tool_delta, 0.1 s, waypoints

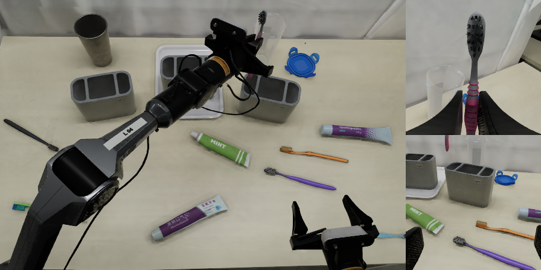R 273 690 171, -11 29 95, 99 -4 12, 99. L 146 611 519, 63 24 74, 77 -16 -61, 11. Camera 879, 4 90 42, 100 -5 0

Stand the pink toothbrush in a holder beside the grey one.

L479495526499505500489
